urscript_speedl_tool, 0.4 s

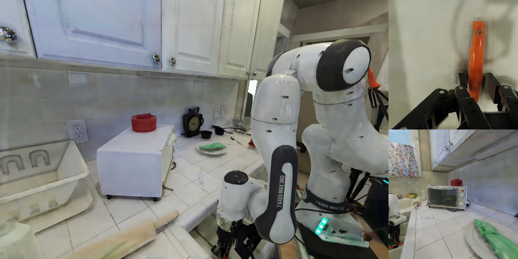R 143 614 401, 1 100 0, -72 1 -69, 31. Camera 448, 2 30 95, 100 -6 0

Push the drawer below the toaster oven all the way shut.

speedl(in_tool([0.003, 0.003, -0.057, 0.01, -0.02, 0.00]), a=5)
rq_move(161)
